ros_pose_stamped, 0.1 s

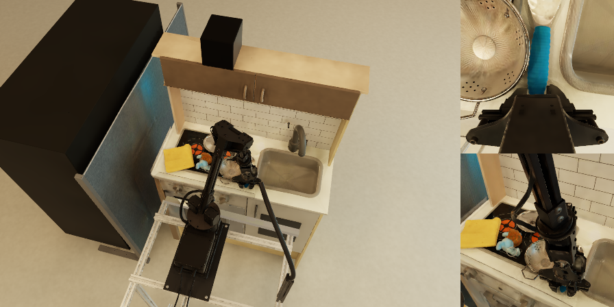R 216 -84 15, 17 2 -98, 17 -99 1, 22. Camera -421 -196 1156, 55 15 -82, 26 -97 0
pose: {position: {x: 0.2164, y: -0.0843, z: 0.0146}, orientation: {x: -0.993, y: -0.085, z: -0.088, w: 0.002}}
gripper: {position: 0.0218}

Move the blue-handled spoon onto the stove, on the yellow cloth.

pose: {position: {x: 0.2162, y: -0.0876, z: 0.0221}, orientation: {x: -0.993, y: -0.077, z: -0.087, w: 0.001}}
gripper: {position: 0.0000}
